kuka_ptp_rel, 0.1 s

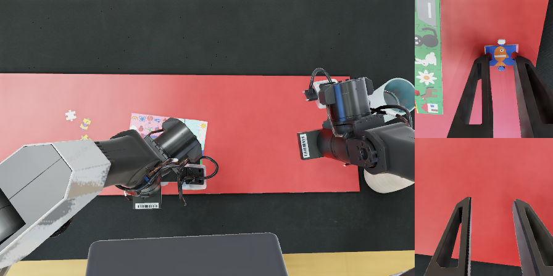R joints 12 98 -43 9 -4 2, 293 -275 82, 25 3 -97, 15 -99 1, 30. L joints -52 130 -76 29 8 39, 227 35 19, 0 -2 -100, -100 2 0, 18. Camera 150 -3 852, 19 -9 -98, -4 -100 8

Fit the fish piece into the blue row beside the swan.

R: GRIP(29.2)
L: PTP_REL {A1 -0.01, A2 -0.32, A3 -0.65, A4 1.22, A5 0.23, A6 -0.14}
L: GRIP(15.9)
